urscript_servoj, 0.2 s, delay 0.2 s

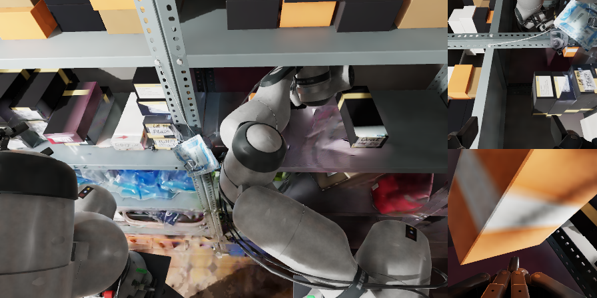R joints 70 78 -81 -108 139 88 109, 714 -53 77, 39 76 -52, -59 64 49, 0. L joints 74 -44 30 -165 -50 68 -145, 195 428 340, 82 -58 0, 0 0 -100, 89. Camera -114 -64 796, 57 13 -81, 15 -99 -5
servoj([1.2143, 1.3669, -1.4137, -1.8925, 2.4235, 1.5306, 1.8979]) # right
rq_move(254) # right
servoj([1.2863, -0.7636, 0.5242, -2.8810, -0.8745, 1.1784, -2.5223]) # left
rq_move(2) # left

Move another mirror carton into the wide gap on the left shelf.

servoj([1.2241, 1.3638, -1.3967, -1.8934, 2.4192, 1.5786, 1.9905]) # right
rq_move(255) # right
rq_move(0) # left
